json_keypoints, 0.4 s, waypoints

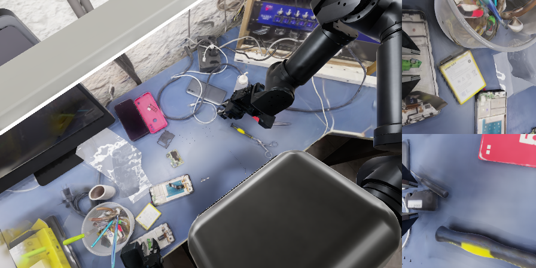R 380 -228 23, 40 21 -89, -47 88 0, 33. L 134 264 27, 50 -14 -86, -26 -97 0, 26. Camera 162 33 853, 22 -15 -96, -58 -82 0
{"right": {"points": [332.3, -252.9, 130.6, 392.5, -251.1, 23.4, 367.7, -204.3, 23.4]}, "left": {"points": [73.5, 280.2, 129.2, 127.6, 241.7, 26.6, 139.5, 286.1, 26.6]}}

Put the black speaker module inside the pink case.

{"right": {"points": [331.9, -252.1, 123.8, 392.2, -250.3, 16.7, 367.2, -203.2, 16.7]}, "left": {"points": [73.4, 280.2, 129.1, 127.7, 242.1, 26.6, 139.3, 285.7, 26.5]}}
